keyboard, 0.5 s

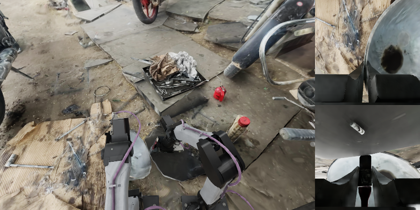R -15 755 304, -39 92 -7, 11 -3 -99, 24. L -214 603 240, -56 71 43, 83 51 24, 4. Camera 763, 0 77 64, 100 -1 0

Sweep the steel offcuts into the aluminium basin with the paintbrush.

R> a2 r26 x24 L> x4
